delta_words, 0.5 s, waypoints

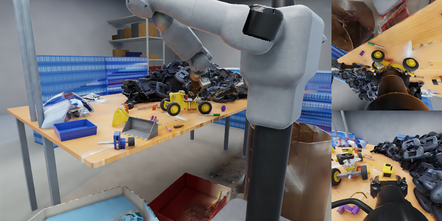R 274 247 1379, -83 44 34, 32 -12 94, 73. L 146 209 1142, 0 72 69, -93 25 -26, 0. Camera 295, 0 23 97, 100 0 0

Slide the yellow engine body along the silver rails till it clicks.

R left 25 down 14 away 13 tipnear 7 cw 4 tipleft 1 open 1 L right 0 tipaway 0 open 1
